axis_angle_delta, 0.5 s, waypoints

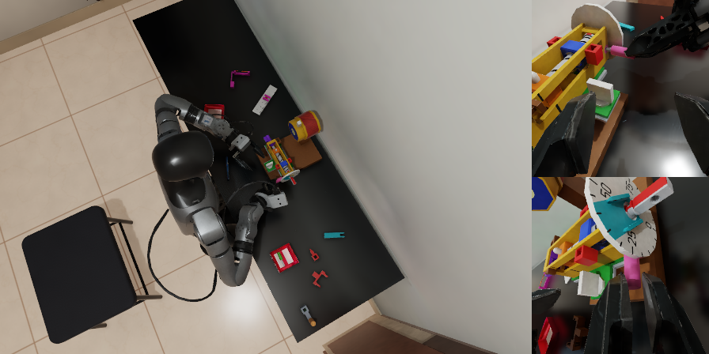R 254 -53 92, 77 46 -45, 2 -71 -70, 12. L 223 38 111, 37 -88 -30, -92 -39 0, 60. Camera 87 -322 1257, 12 25 -96, 90 -44 0

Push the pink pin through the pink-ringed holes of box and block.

right position: 1.1 -0.1 0.2; rotation: -0.45 -0.74 -0.50 0.7; gripper: 0.0
left position: 0.0 0.0 0.0; rotation: 0.35 -0.86 0.37 0.1; gripper: 6.0
